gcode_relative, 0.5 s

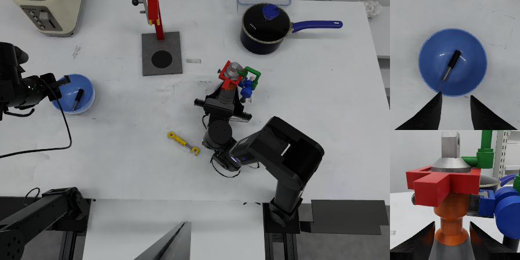R 352 -140 83, 96 -29 1, -29 -96 0, 38. L 279 330 184, 46 4 -88, 28 -95 11, 27. Camera -10 -33 769, 31 -1 -95, 1 -100 1

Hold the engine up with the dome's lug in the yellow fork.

T1 G91 G1 X12.4 Y-3.9 Z0.7 A0.0 B0.0 C0.0 S33.6
T2 G91 G1 X23.6 Y-0.1 Z-19.7 A-12.2 B10.7 C35.3 S26.3
